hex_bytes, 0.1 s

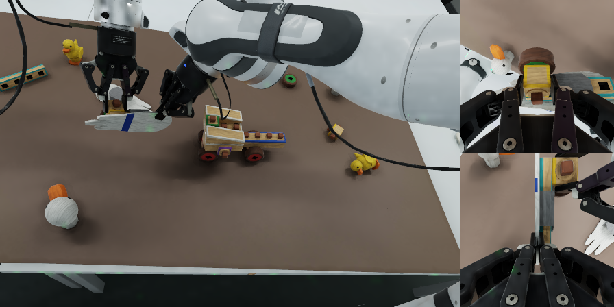R -69 554 437, -53 83 -19, -39 -4 92, 6. L -167 544 436, -3 80 -60, 87 32 37, 37. Camera 714, 14 84 53, 99 -16 0

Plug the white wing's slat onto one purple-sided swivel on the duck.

7FE7FD804800800800FF77FF8017FA7F78007F3632
